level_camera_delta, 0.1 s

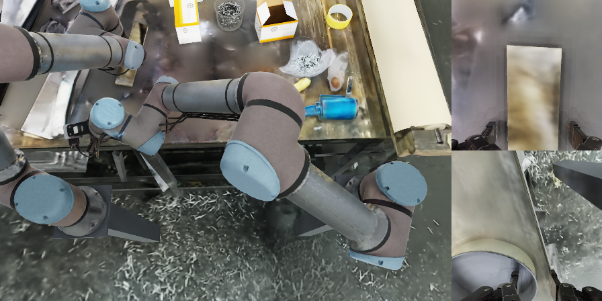R -448 932 384, -48 87 13, -27 0 -96, 39. L -374 940 699, 1 100 7, -99 0 14, 88. Camera 951, -2 94 34, 100 2 0

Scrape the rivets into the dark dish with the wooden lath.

R500500500500500500461 L500500500500500500460
